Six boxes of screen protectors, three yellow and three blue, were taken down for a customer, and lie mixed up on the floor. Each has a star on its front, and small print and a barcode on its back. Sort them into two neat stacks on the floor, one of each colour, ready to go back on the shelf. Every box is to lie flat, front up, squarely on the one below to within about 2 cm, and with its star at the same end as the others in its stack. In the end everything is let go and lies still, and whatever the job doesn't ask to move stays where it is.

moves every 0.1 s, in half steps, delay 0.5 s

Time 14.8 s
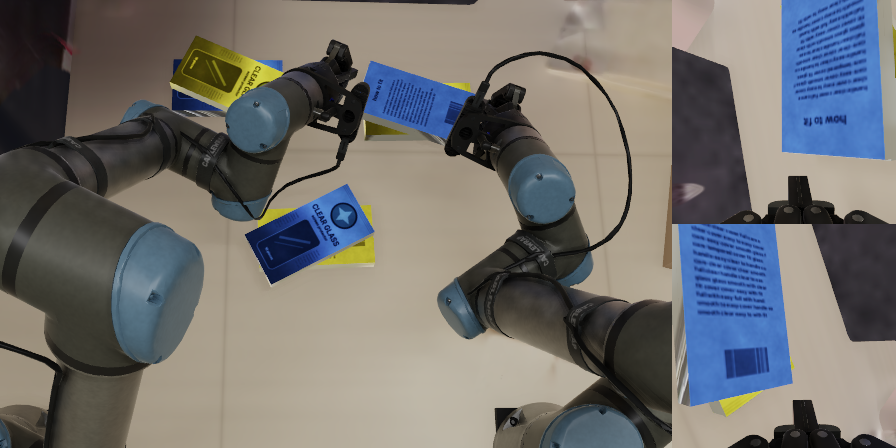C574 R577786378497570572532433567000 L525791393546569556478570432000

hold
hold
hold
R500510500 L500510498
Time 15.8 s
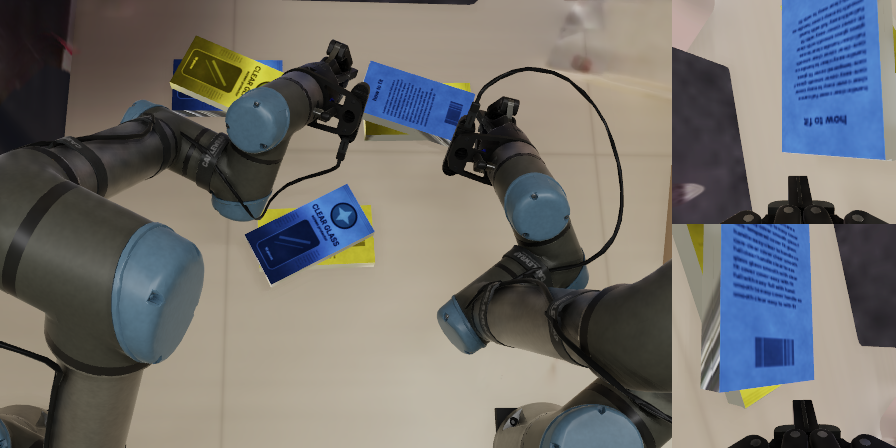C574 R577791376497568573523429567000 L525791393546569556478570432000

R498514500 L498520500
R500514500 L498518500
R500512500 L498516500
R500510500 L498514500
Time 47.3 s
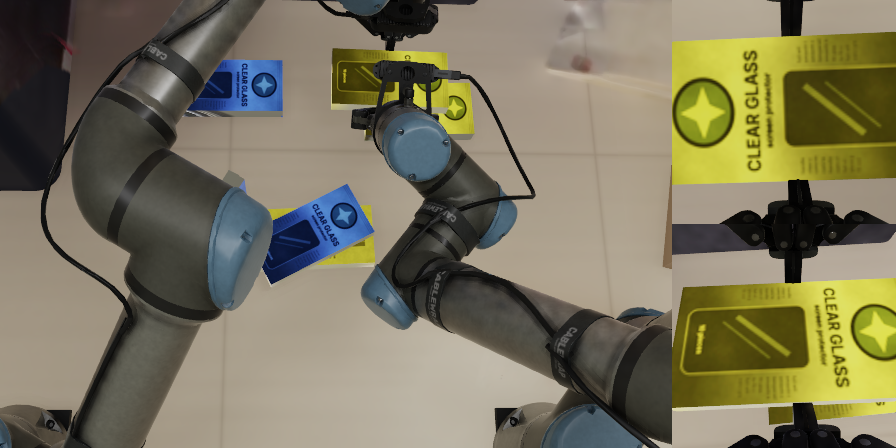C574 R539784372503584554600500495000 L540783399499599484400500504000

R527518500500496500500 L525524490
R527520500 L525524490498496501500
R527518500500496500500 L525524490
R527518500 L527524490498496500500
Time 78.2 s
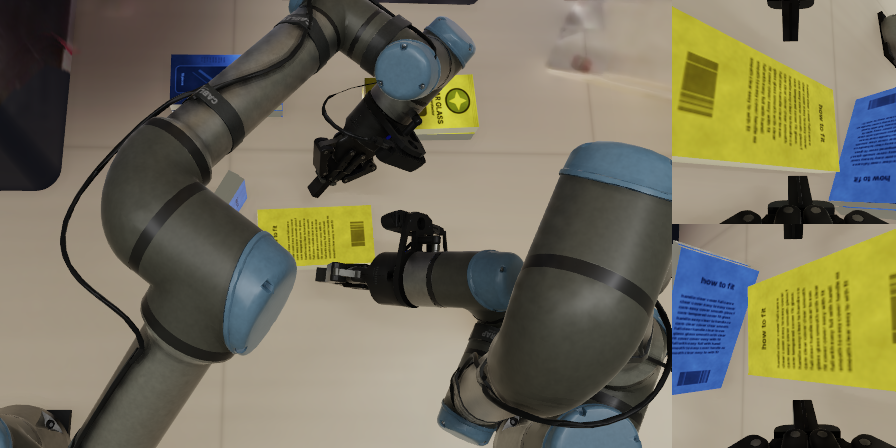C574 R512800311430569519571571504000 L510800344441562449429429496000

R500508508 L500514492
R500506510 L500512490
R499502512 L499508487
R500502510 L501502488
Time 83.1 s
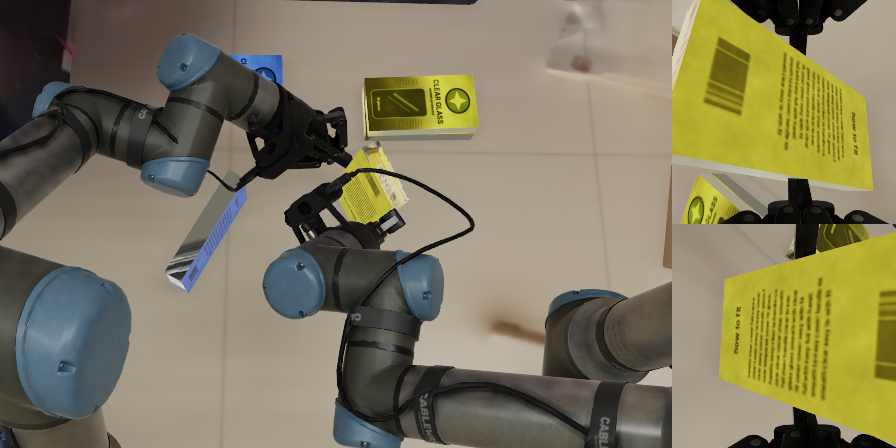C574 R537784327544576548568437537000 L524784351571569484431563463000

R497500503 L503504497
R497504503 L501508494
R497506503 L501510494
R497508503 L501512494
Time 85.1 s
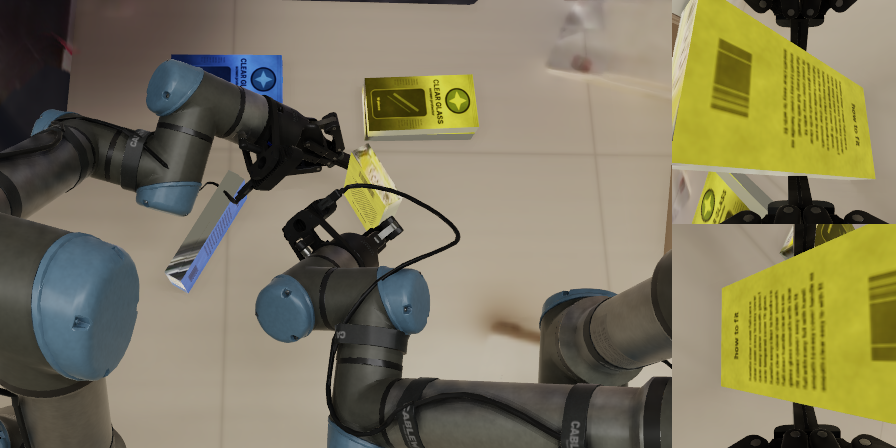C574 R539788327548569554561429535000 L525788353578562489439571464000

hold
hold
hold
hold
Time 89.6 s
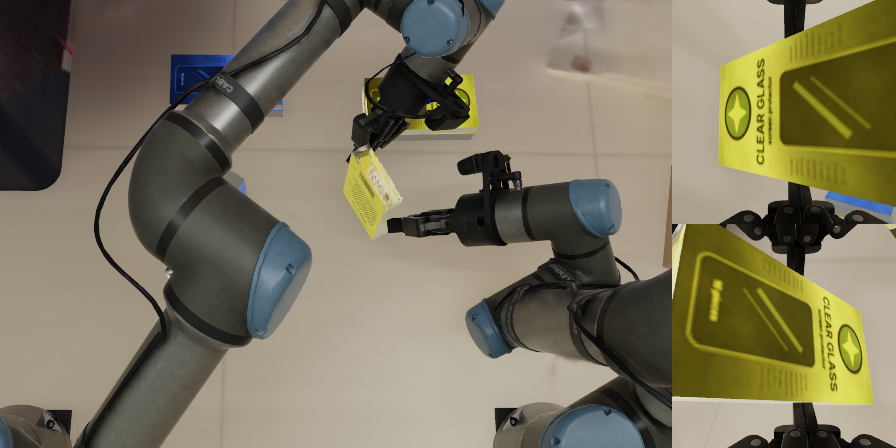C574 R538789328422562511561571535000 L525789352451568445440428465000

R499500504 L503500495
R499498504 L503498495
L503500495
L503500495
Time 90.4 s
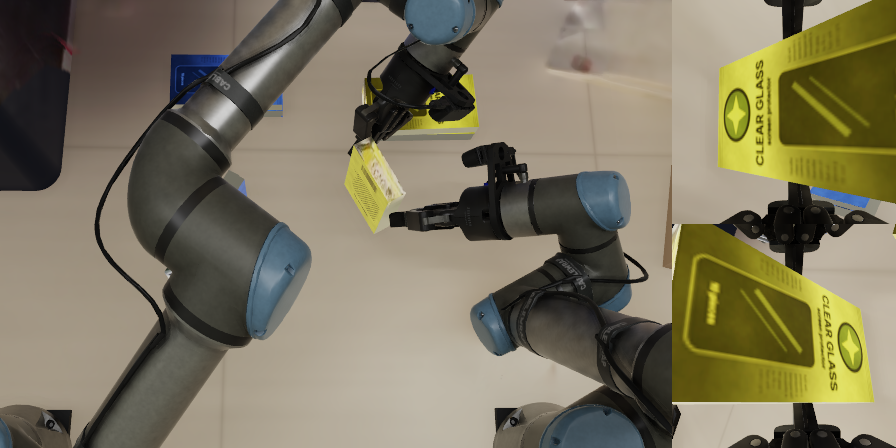C574 R538782328422562511561571535000 L525782352451568446440429465000

R499498504 L503496495
R506484520507504487500 L514482511508506485500
R513470534515510473500 L525468526515510471500
R516458545521512462500 L530458538519514461500
R516462545523514462500 L530460538519512461500
R515466543520512466500 L529466536517512463500
R514470538518512467500 L528470531515510464500
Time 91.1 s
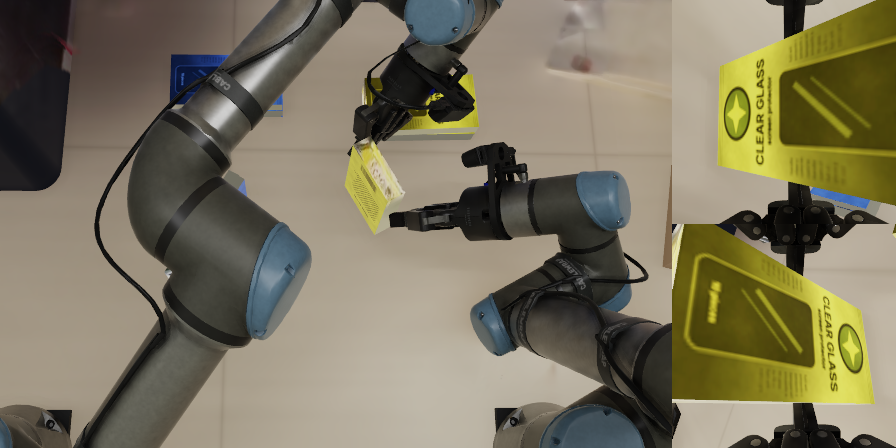C574 R538782329423563511562570535000 L525782352452569446439429464000

R511476533513510470500 L523476526511510470500
R509480531512508474500 L521480524510508474500
R508484529512508476500 L520484521510508476500
R510488529512508476500 L520490521510508474500
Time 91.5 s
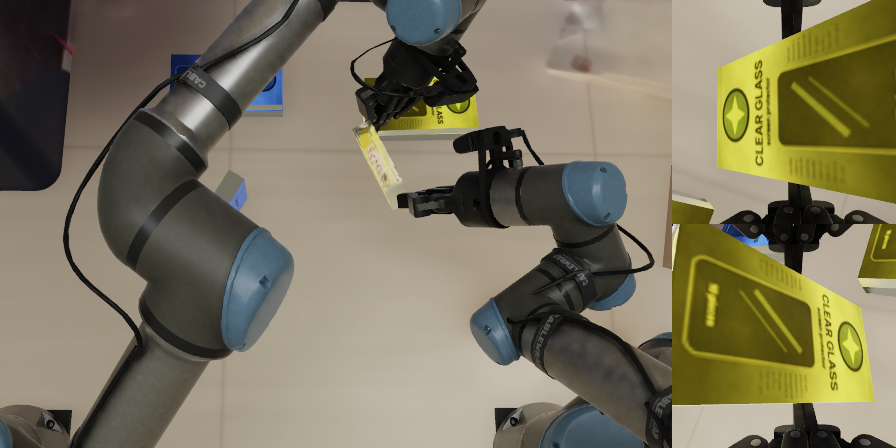C574 R541777334437575522576553537000 L529777359463582457424446463000

R509492531512510474500 L520494521508510473500
R509496531512508474500 L520498521508510473500
R509500531510508474500 L522502522508508473500
R510504529510508476500 L520506521508508473500
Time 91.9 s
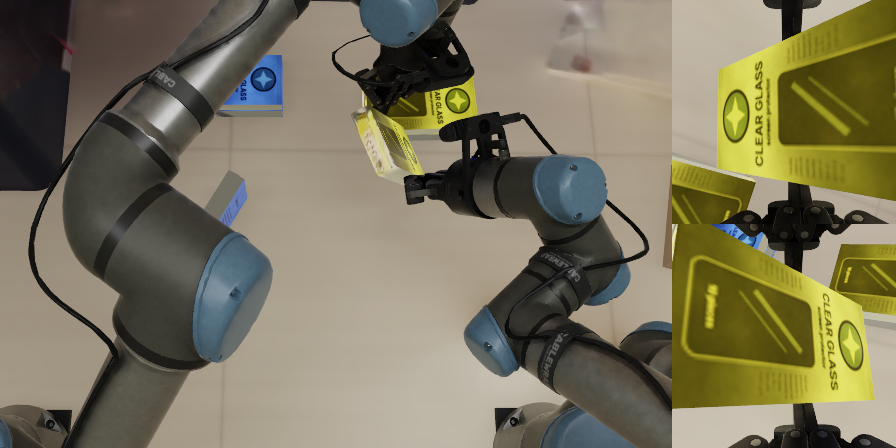C574 R543773341456584533588532536000 L533772366479592467413468464000

R510506529509508478500 L520508519506508475500
R508508527510508476500 L518510519506508475500
R508510529508508475500 L520510519506508475500
R506510528508508475500 L518510519506508477500
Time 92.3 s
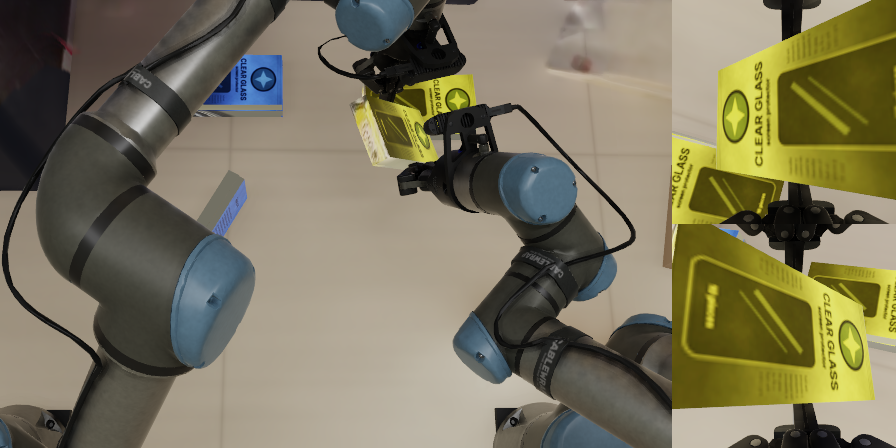C574 R545773345473587541594514533000 L536772371493596474407485468000

R508512527508508477500 L519510517506508477500
R508512527508508477500 L519512517506508477500
R508512527508508477500 L519512517506508475500
R508512527506508477500 L519514517506508477500
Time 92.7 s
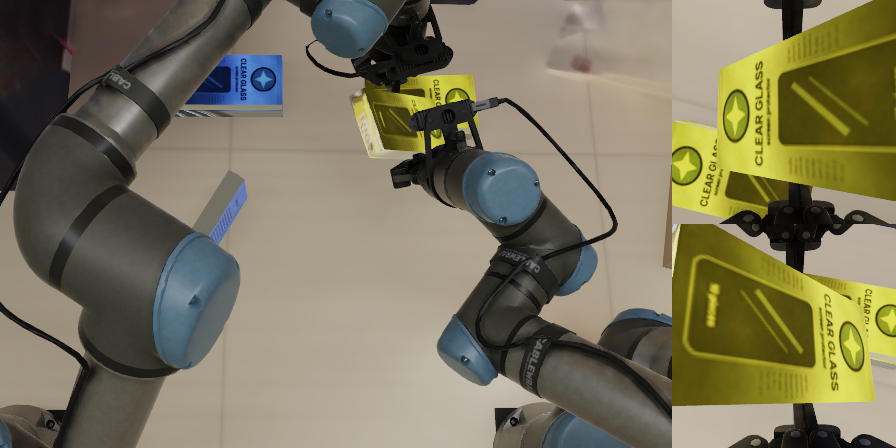C574 R547774350489588547596498528000 L540774376508597479404502472000

R506512526506508477500 L519514517504508476500
R506512526505508479500 L519514517504508476500
R506514526507506479500 L519518517504508476500
R506514526505506479500 L517522516503508478500
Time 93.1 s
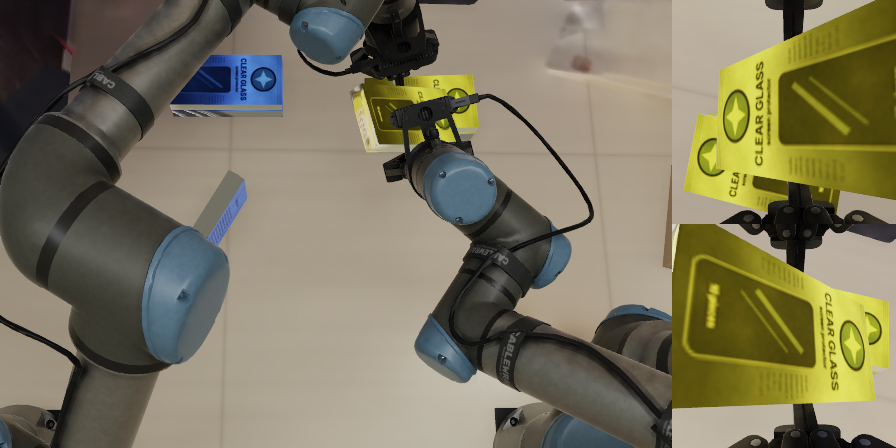C574 R549777354504586550596482523000 L542777380521596482404517477000

R506514526506506477500 L517520516501508478500
R507514524506508477500 L517520516501508478500
R507516524506506477500 L517520514501508478500
R507516524503506478500 L517522514503506478500
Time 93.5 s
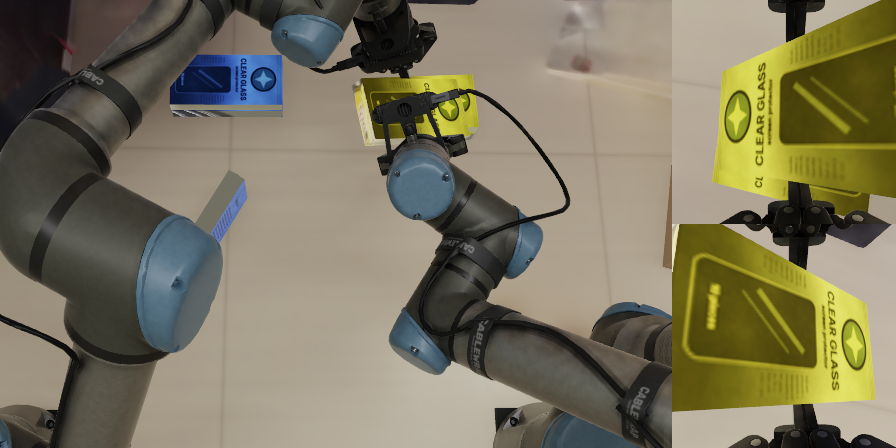C574 R551780358519583552593467518000 L545779385535592484407532482000

R506514526503506478500 L517522514501506478500
R507516524503508478500 L517522514501506478500
R507516524505508479500 L517522514501508478500
R507518524503506480500 L515522514501508480500
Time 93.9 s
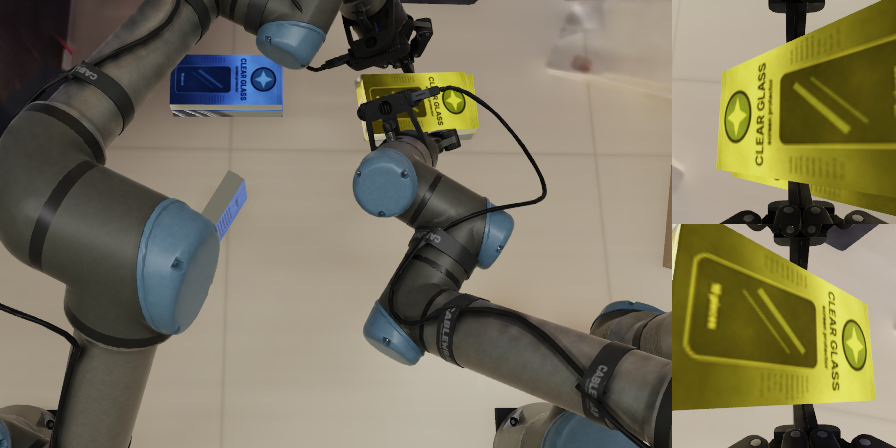C574 R553783362533578553588454513000 L548782389547587484412546487000

R505518524503506480500 L515524514501508480500
R505518524503506480500 L515526514500506482500
R505518522505506481500 L518524512501506480500
R505516515503502488500 L511520505499504487500
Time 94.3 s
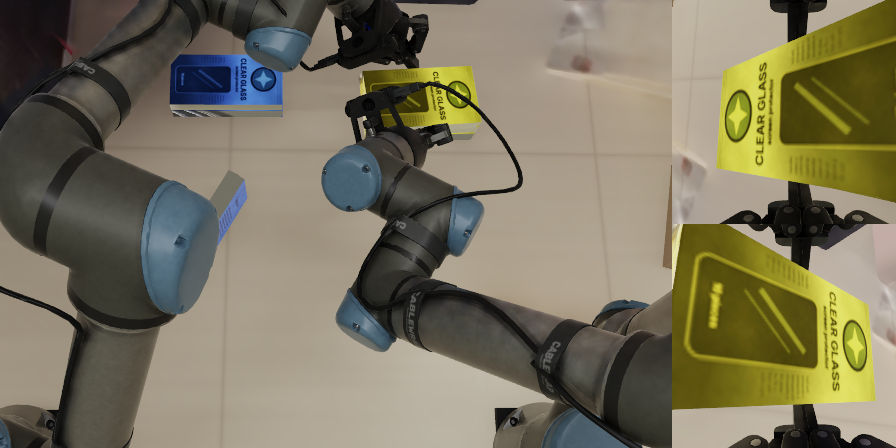C574 R554787366546571553581442509000 L551785392558580484419558491000

R502512511 L506516499499502494500
R499510506 L503514495
R499512504 L503516495
R500512502 L503516495
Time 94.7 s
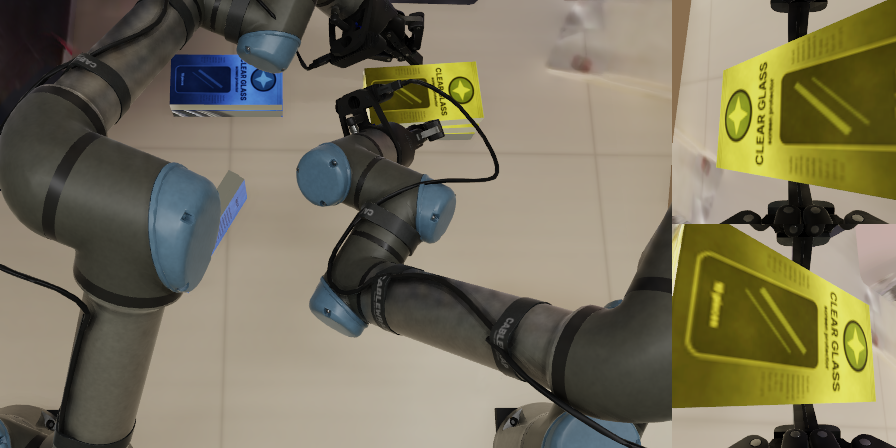C574 R555790369556565551574433505000 L553789396566573482426567495000

R500510502 L503514495
R500504500 L503508497
R499502498 L502504500
R499498487 L502500509
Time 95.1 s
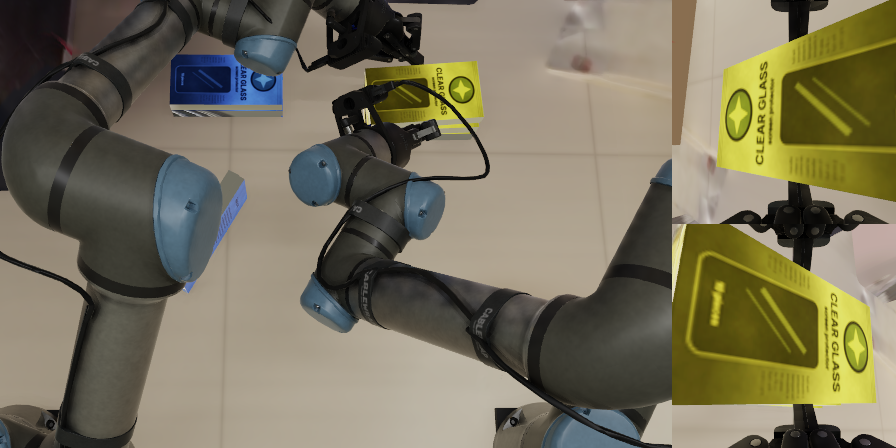C574 R556793370559562551570429504000 L554792397570569482429571496000

R500496482 L502498517
R502496484 L500498516
R500462492 L500464508
R500428498 L500430502
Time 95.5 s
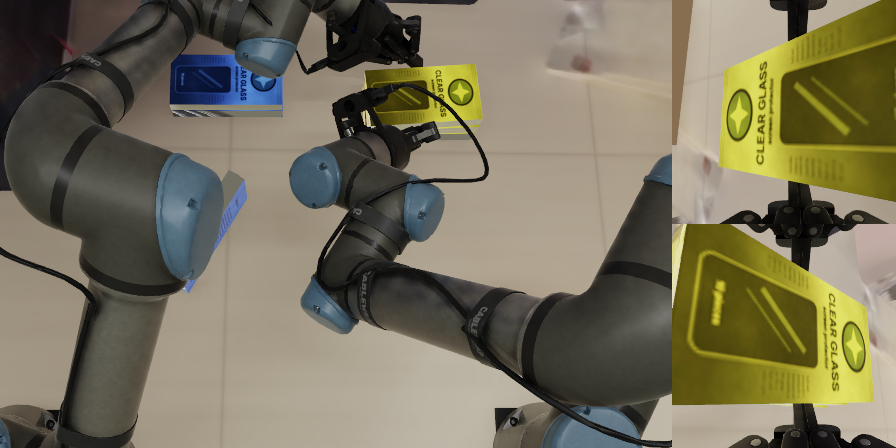C574 R556794370559562551570429504000 L554794397570569482429571496000

R498436501 L500434500
R498474501 L500468500
L500496500
hold
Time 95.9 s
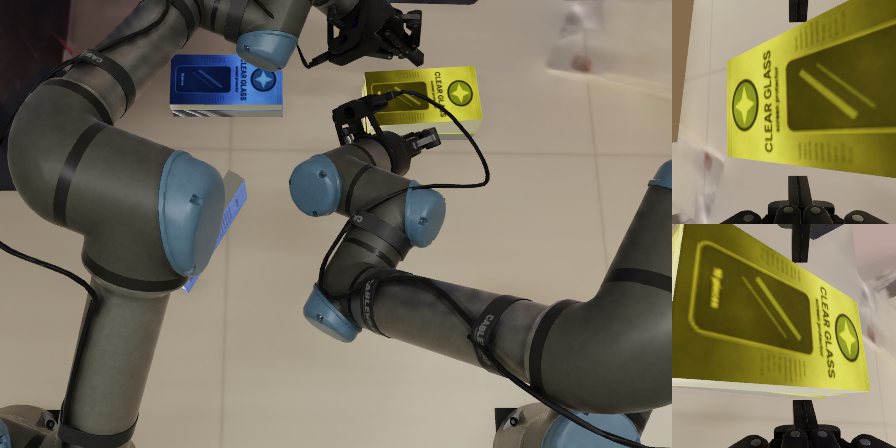C574 R556794367559562552570429504000 L554793399570569481429571496000

hold
hold
hold
hold
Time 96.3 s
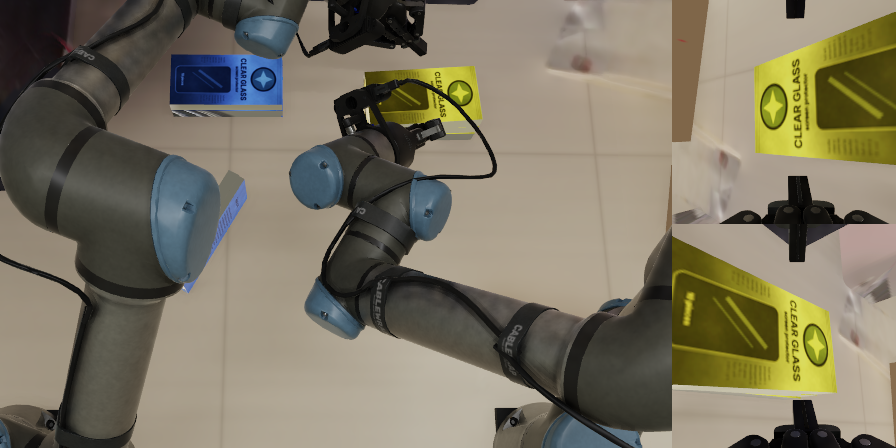C574 R556785367559562552570429504000 L554785400570569481429571496000

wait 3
R493482488498488510500 L476480490498486510500
R485462478496474518500 L449462482498472518500
R479446468494464523500 L430446473494462523500
R478446470492462523500 L430448473494462523500
R478448470491462522500 L431448471492462523500
R480448473489462522500 L429450469492460523500
R479448475487464520500 L432450467491462522500
R481448477487464520500 L430450465489462522500
R480448479486464517500 L433448463487462520500
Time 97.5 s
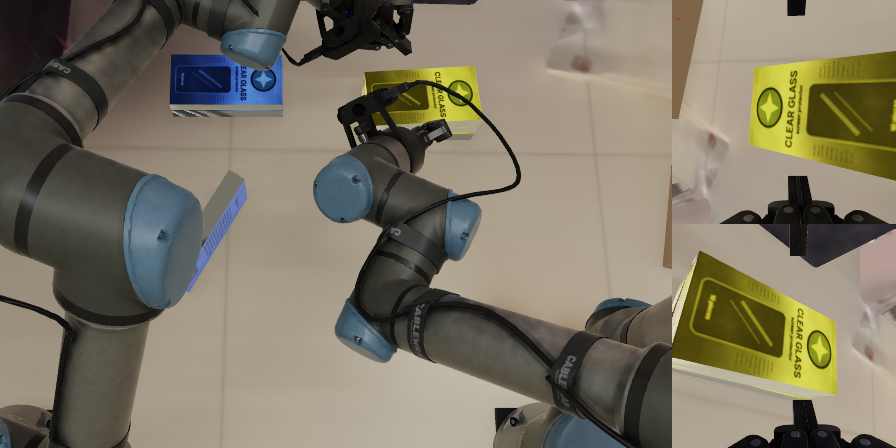C574 R553778363544569558576437517000 L545778396565576491424563482000

R482450479486462517500 L432450459487460520500
R480448481484462517500 L432450459485460519500
R479446483484462517500 L432450457483462519500
R477446486482464516500 L435450456482462516500
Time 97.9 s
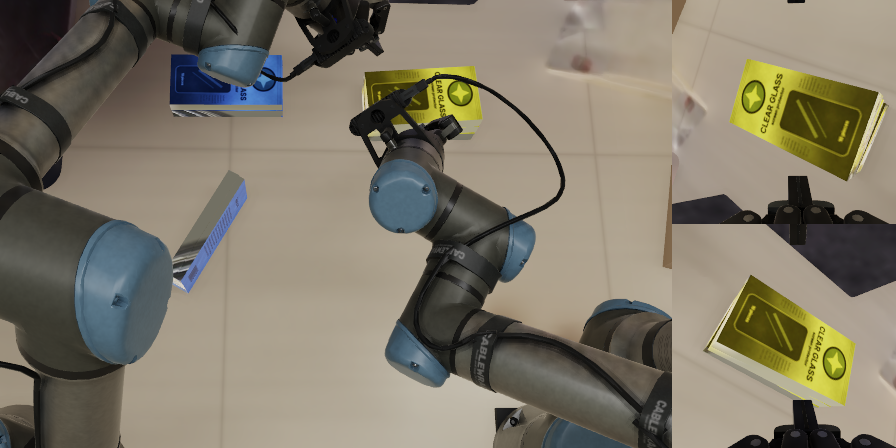C574 R549769359520577560577450540000 L532769391554584501423550460000

R479446487480464514500 L433450455482462514500
R478448489479462511500 L433450453482460514500
R478446489479462509500 L433450451480462514500
R476448490477462509500 L436450450478462513500
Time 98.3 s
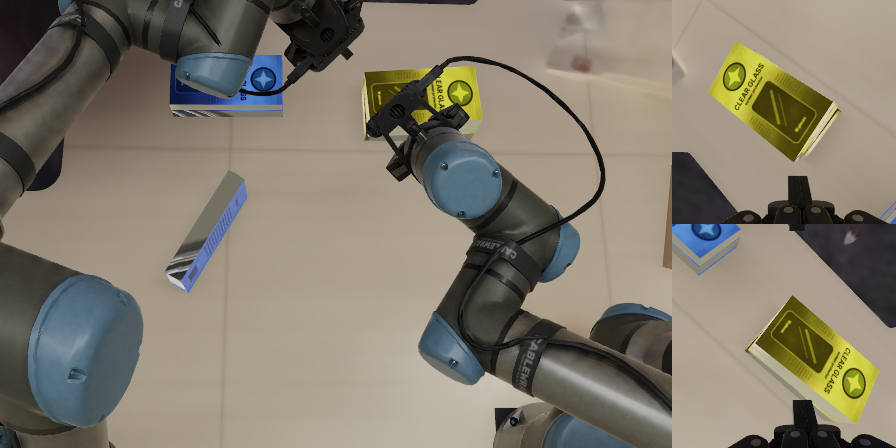C574 R546761355500583555571461559000 L521760384543590506429538441000

R475448492477462509500 L436448450479462511500
R473450494476462507500 L438446448479460509500
R472448495478462505500 L439448446480460508500
R478460497483470502500 L454458458483470504500
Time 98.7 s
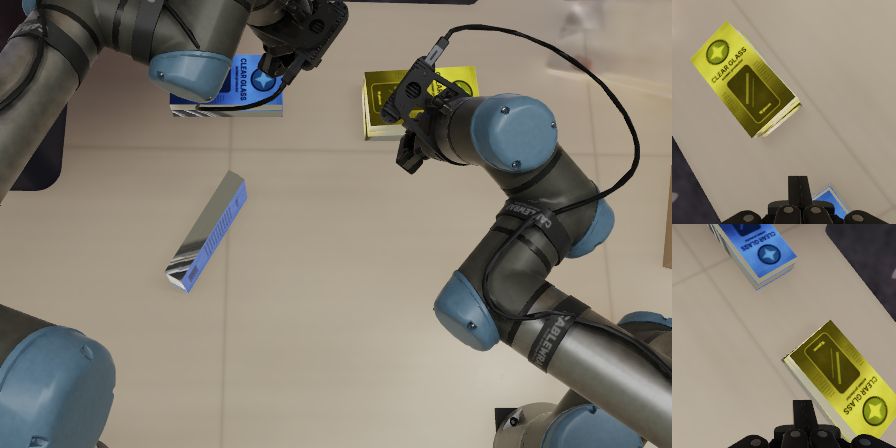C574 R541750352478589540555477580000 L508750375532595504445522419000

R484472498487478501500 L468472470487478503500
R494490499494490501500 L486486489493490503500
R498496500 L495494495
hold
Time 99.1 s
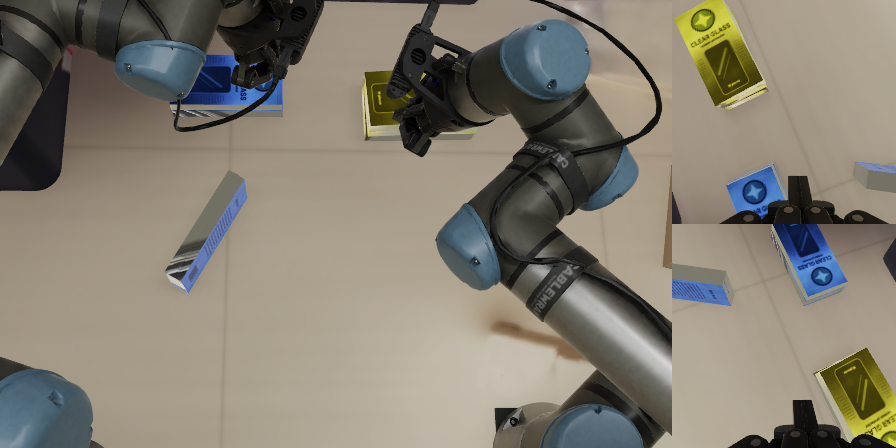C574 R536742351467592522537491592000 L497742367525597499463508408000

hold
hold
L493506496498498500500
L469518484492488498500
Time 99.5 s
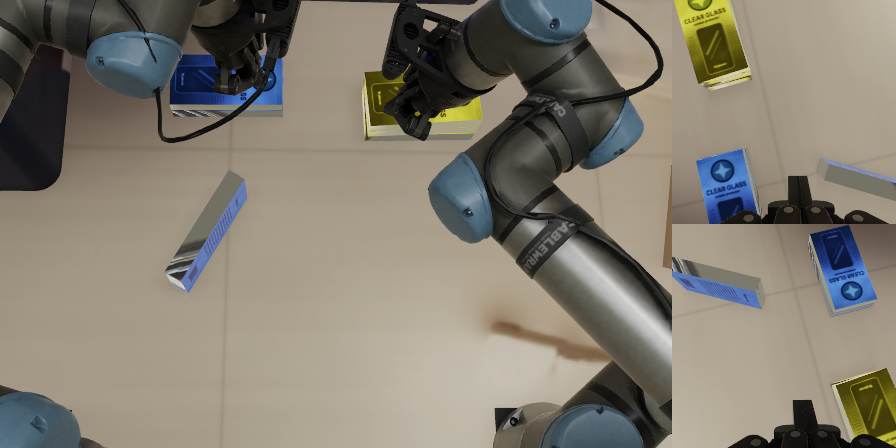C574 R533736351464593508522500597000 L491736360524597494478499403000

L434534468484476496500
L406548447477462492500
L388562426469450491500
L385574405464440487500
L389582387460434486500
L406588375459430482500
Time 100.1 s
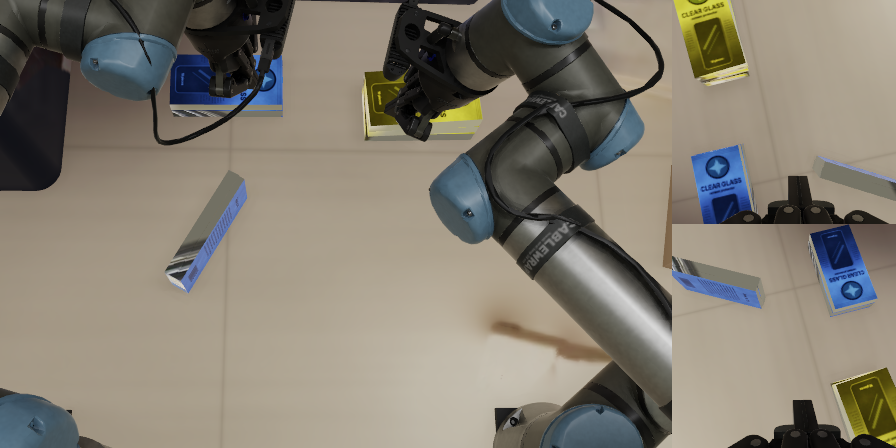C574 R533736351464593509522500597000 L487738359524597492482496402000

L426592369458428480500
L450592373460428478500
L472590382460430478500
L492584395464434479500
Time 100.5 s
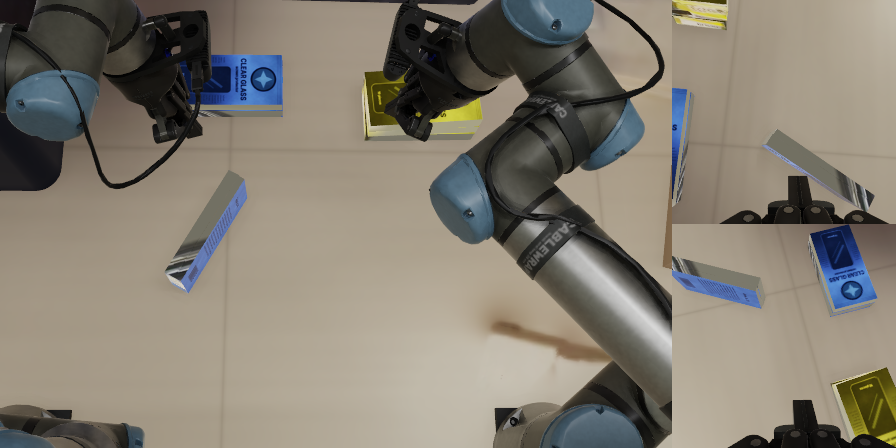C574 R533736351464593509522500597000 L468749344534592483513477404000

L506576413468440480500
L514564433473450483500
L515548454479462487500
L512530474488476491500
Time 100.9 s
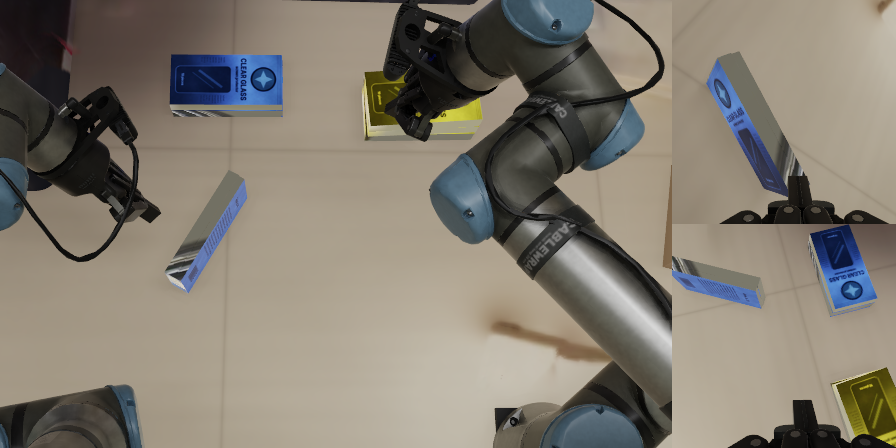C574 R533736351464593509522500597000 L455766321554581479547450427000

L507512489495490495500
L503504497
L500500500
hold
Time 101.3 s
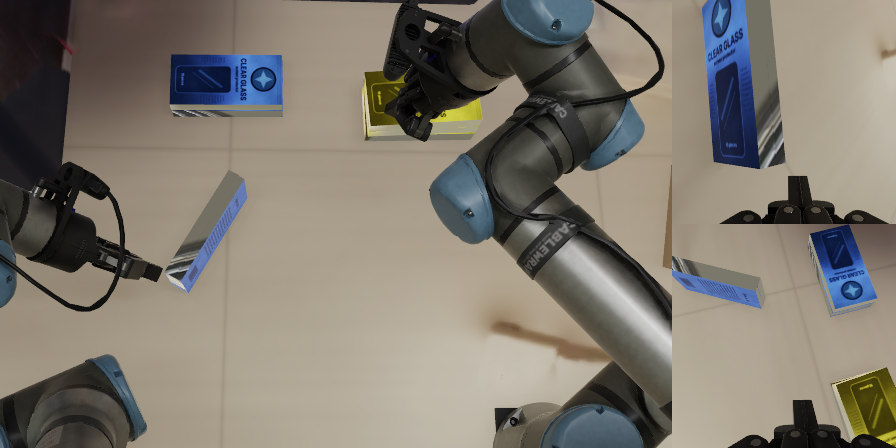C574 R533736351464593509522500597000 L456780306570571487561432459000

hold
R496500501499498498500
R484504506496492493500
R466510514493482488500
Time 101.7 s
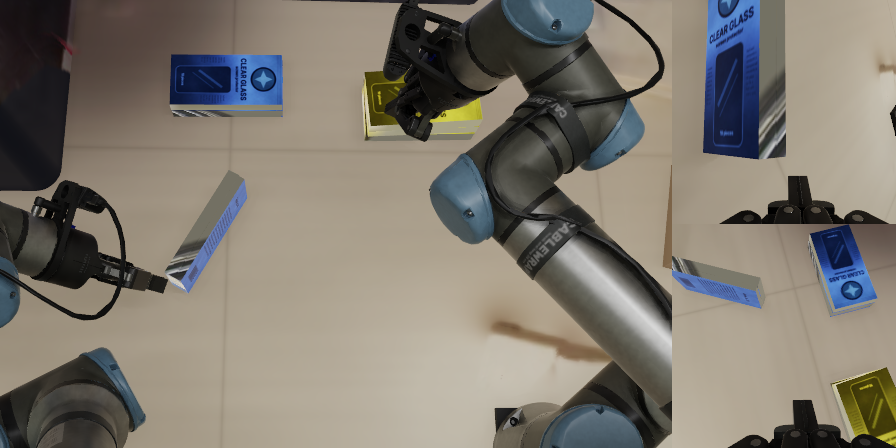C574 R533736351464593509522500597000 L457782303573568489561429466000

R447520522488472483500
R432530527485462478500
R419540528481454475500
R410550526478448472500
R404562522472444471500
R402572516468440472500
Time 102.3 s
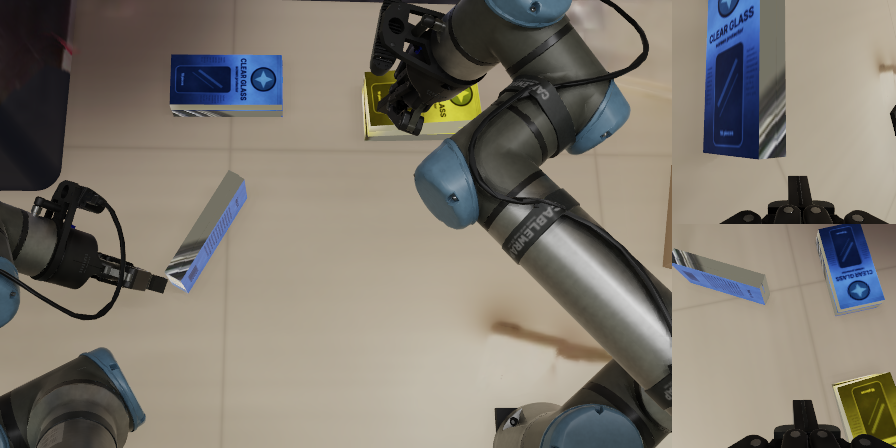C574 R529737352468595503516502599000 L457782303573568489561429466000

R404582508465438473500
R408588499463438475500
R416592492460440476500
R424592484458444478500
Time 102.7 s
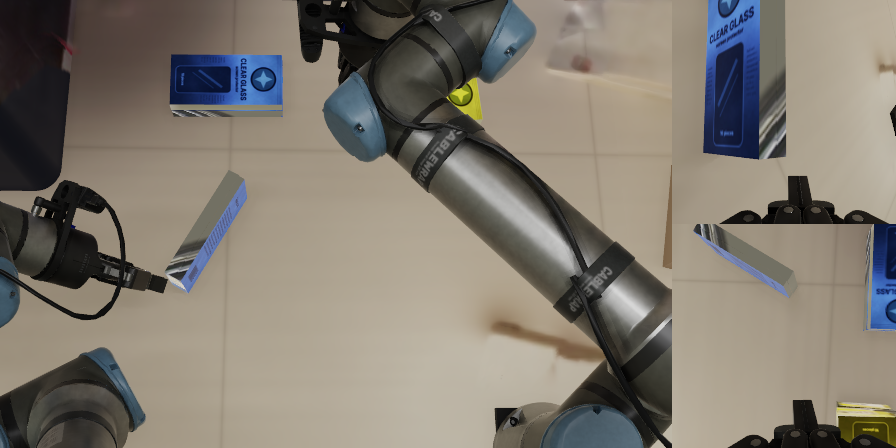C574 R515744357485598484488514598000 L457782303573568489561429466000

R435590478459448482500
R447584473462454485500
R459576472466460486500
R469564474470468487500
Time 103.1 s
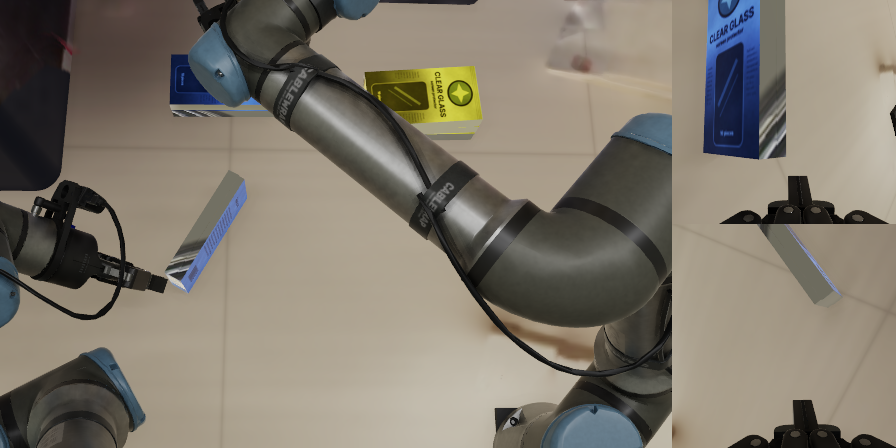C574 R498759358512592462456539581000 L457782303573568489561429466000

R478550478476478490500
R487532487485488494500
R494514492494494499500
R497504497
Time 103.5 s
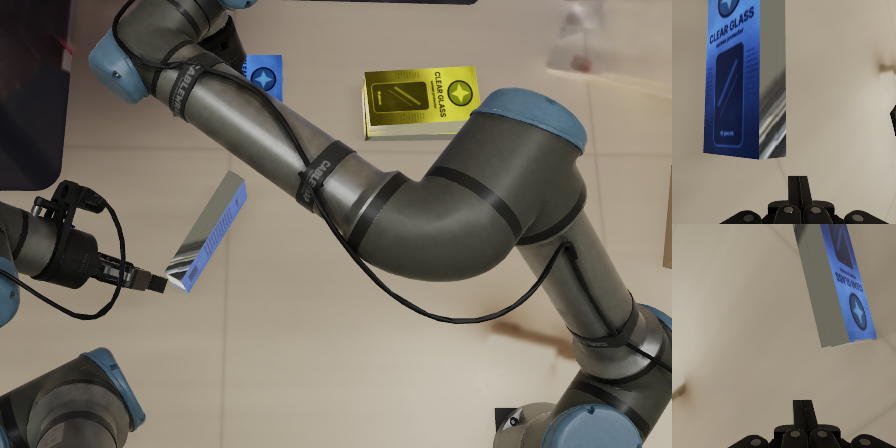C574 R487774355536578449440561552000 L457782303573568489561429466000

hold
hold
hold
R498512500 L500512500
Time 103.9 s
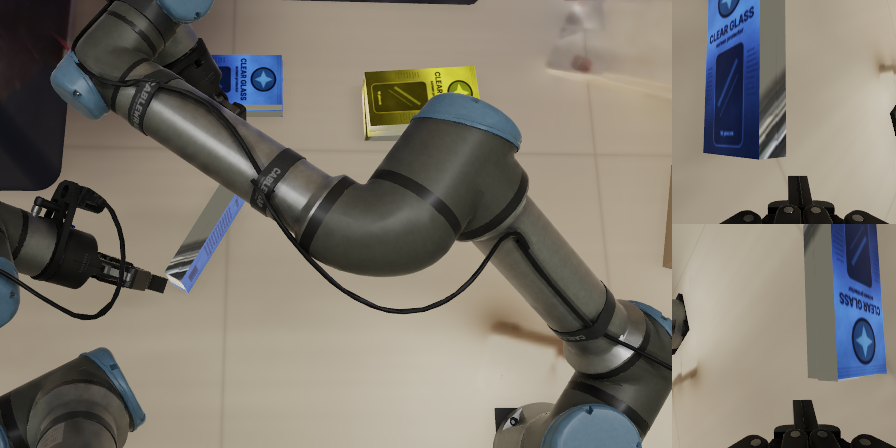C574 R483782351547569445438571535000 L457782303573568489561429466000

R498524500 L500524500
R500534500 L500532500
R500536498 L500532500
R500538498 L500532500
R500536498 L500532498
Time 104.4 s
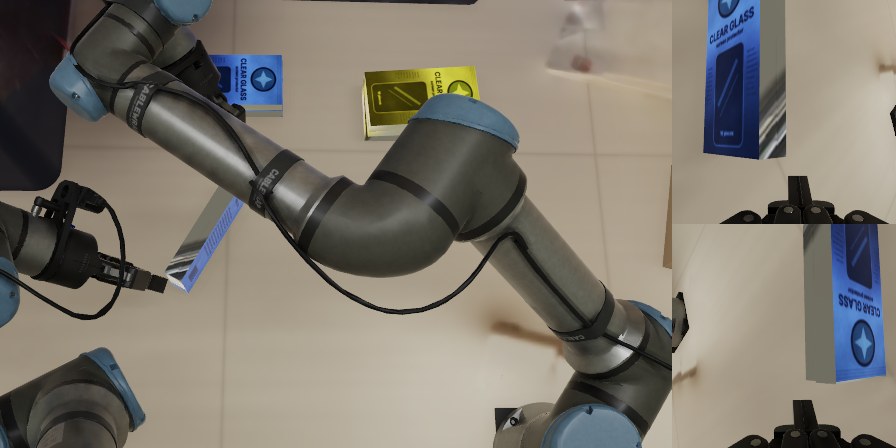C574 R483782351547568445438571534000 L457782303573568489561429466000

R500534500 L500530498
R500530500 L500526498
R500528500 L500524498
R500520498 L500514498
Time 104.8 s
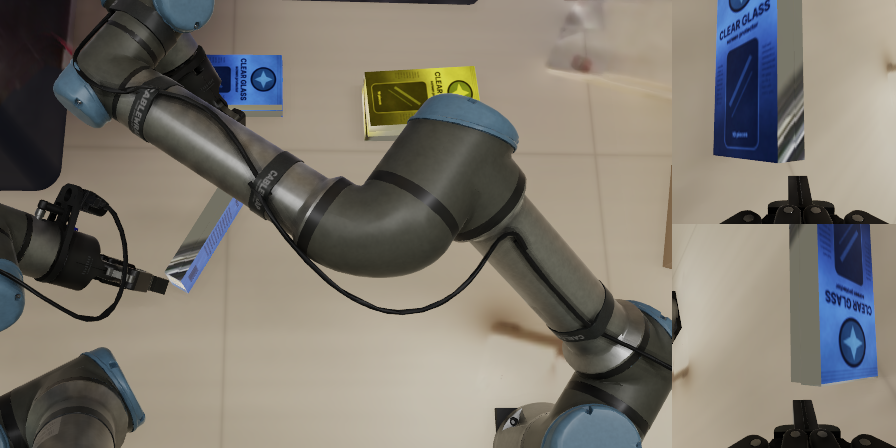C574 R483787351547569445438570534000 L457787304573568489561429466000

R500518498 L500514498
R500518498 L500514498
R500522498 L500518498
R500522498 L500514498
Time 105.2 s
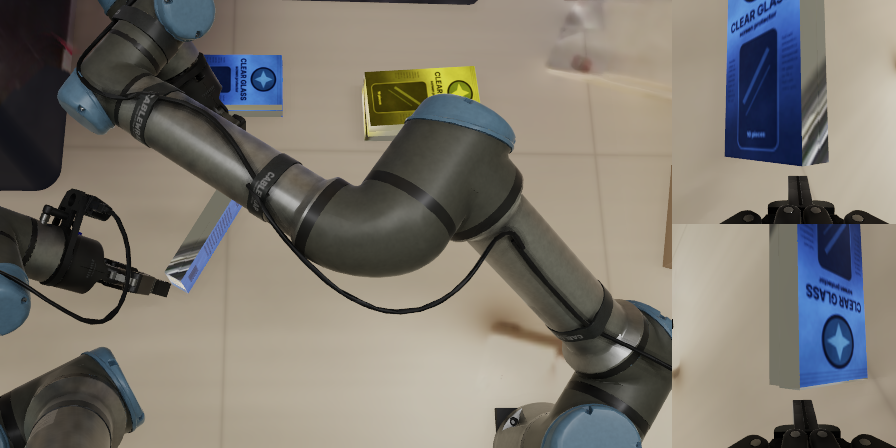C574 R483792351547569445438570534000 L457793304573568489561429466000

R500520498 L500514498
R500518500 L500512498
R500516498 L500512498
R500512498 L500508498
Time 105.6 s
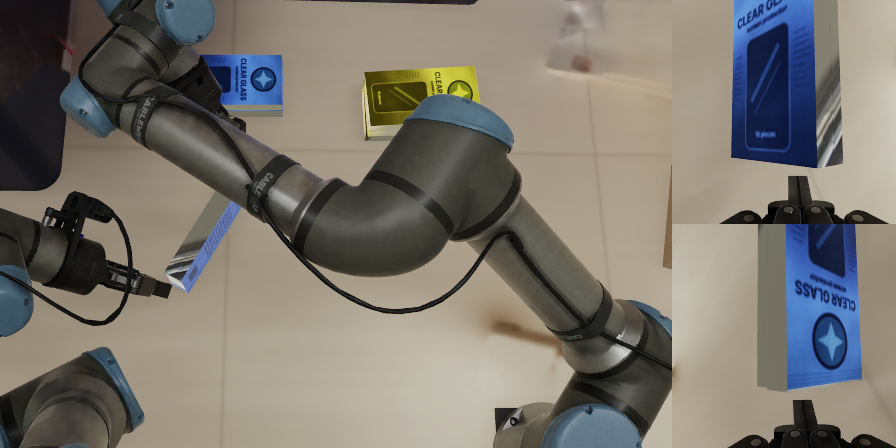C574 R483795351547569445438570534000 L457795304573568489561429466000

R500510498 L502508499
R499510498 L502506500
R499512496 L502508500
R501510496 L502504499
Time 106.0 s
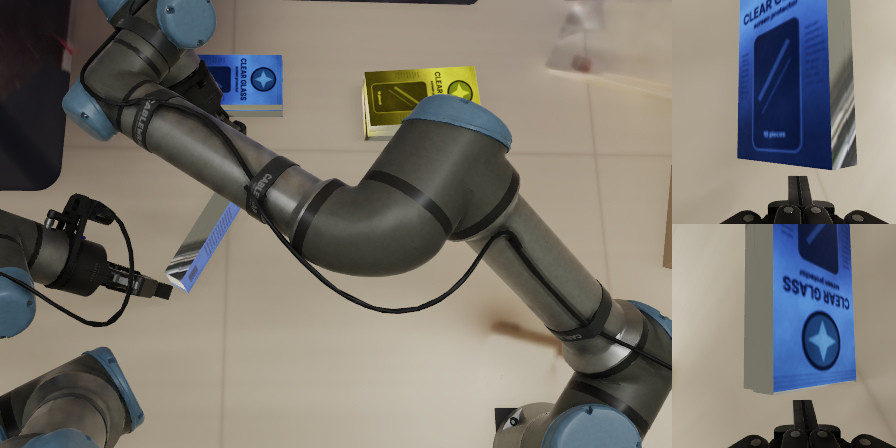C574 R483797351547569445438570534000 L457797304573568489561429466000

R499508496 L504504499
R497506495 L504502501
R497506493 L503504503
R497508493 L503504503
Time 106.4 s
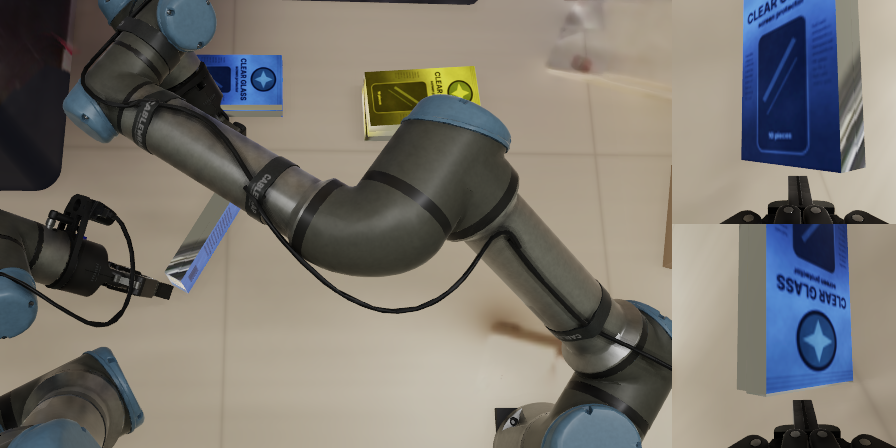C574 R483798351547569445437570534000 L457799304573568489561429466000

R499506496 L503502503
R497502495 L503500503
R497502495 L503500503
R497502493 L503500503
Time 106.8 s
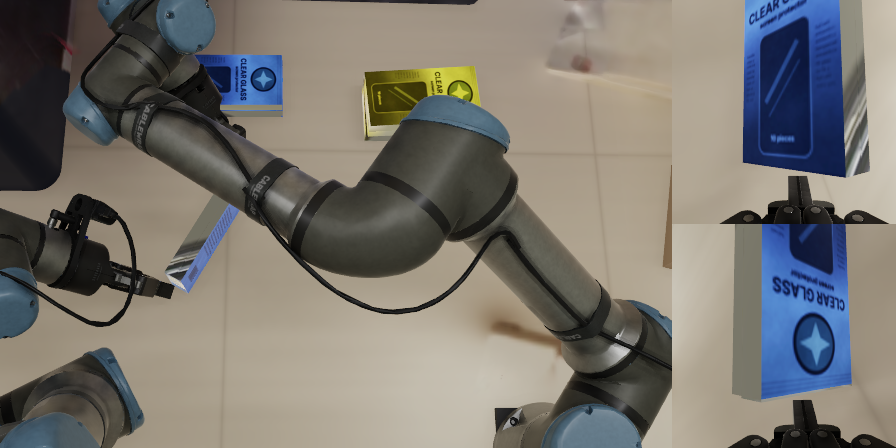C574 R483799351547569445438570534000 L457799305573568489561429466000

R497502493 L503500503
R497502493 L503500505
R496500493 L503500505
R496498493 L503500505
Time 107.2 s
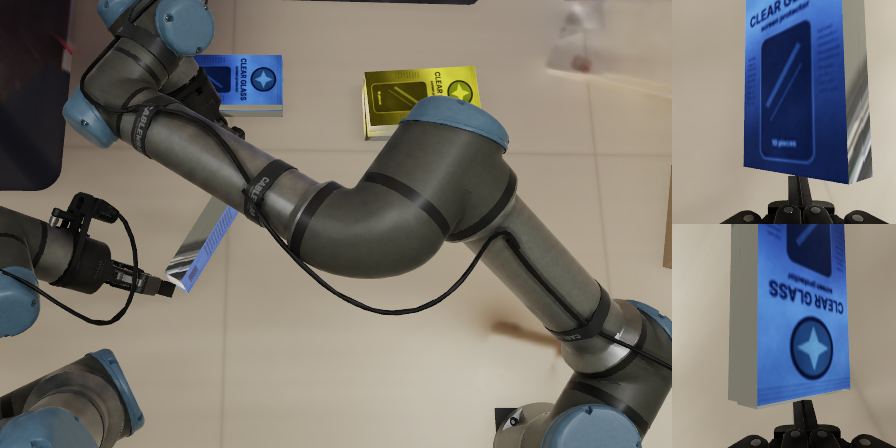C574 R482800350547569445438570534000 L457800305573568489561429466000

R496498493 L503500505
R496498493 L501498504
R496498493 L501498504
R496498493 L501498504
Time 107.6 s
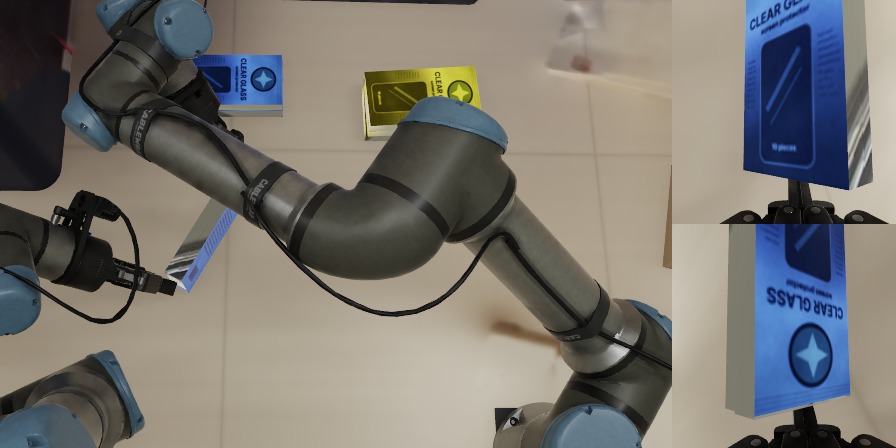C574 R482800349548569445438571534000 L458800306573568489561429466000

R496500493 L501498504
R496500493 L501498504
R494498492 L501498504
R494498492 L501498504
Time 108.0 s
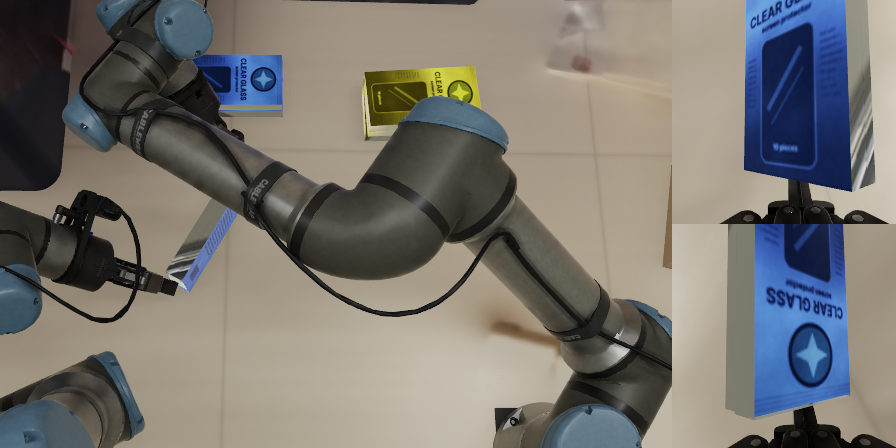C574 R482800349548569445438570534000 L458800306573568488561429467000

R495492495 L501492504
R495488495 L501486504
R495464495 L501462504
R495444495 L501444504
R495454495 L501456504
R496480493 L501480504
R496498493
R496498493
R495498495
R495498495
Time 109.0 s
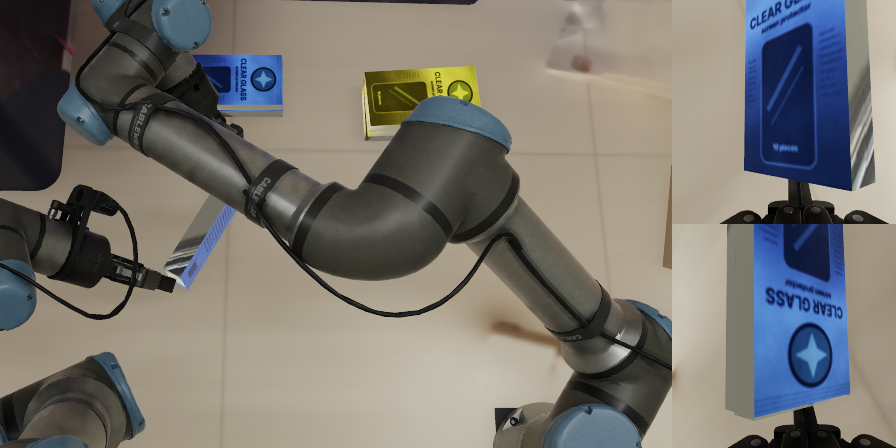C574 R482794349548569445438571534000 L458794306573568488561429466000

R496498493
R496500493
R496500493
R493498494
